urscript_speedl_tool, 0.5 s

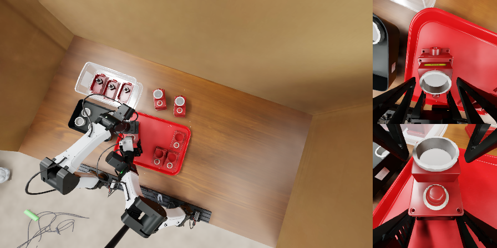R -313 920 -2, -3 70 72, 100 0 3, 67. L -315 867 67, -2 100 -3, 100 2 2, 78. Camera 944, 0 99 11, 100 0 0

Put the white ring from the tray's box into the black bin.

speedl(in_tool([0.000, 0.000, 0.000, 0.00, 0.01, 0.00]), a=5) # right
rq_move(185) # right
speedl(in_tool([0.000, -0.001, 0.000, 0.00, 0.00, 0.00]), a=5) # left
rq_move(42) # left
